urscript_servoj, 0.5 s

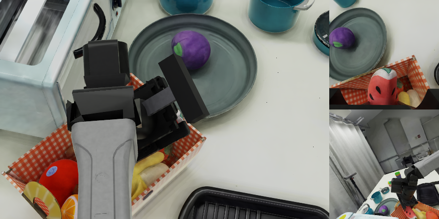R joints 16 127 117 -52 27 68, 520 104 94, 52 -32 -79, -78 -57 -27, 41. Camera 150 -1 777, 52 10 -85, 18 -98 0
servoj([0.2730, 2.2239, 2.0383, -0.9114, 0.4649, 1.1811])
rq_move(113)

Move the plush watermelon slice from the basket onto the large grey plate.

servoj([0.2149, 2.1613, 2.2136, -0.9281, 0.4475, 0.8033])
rq_move(255)
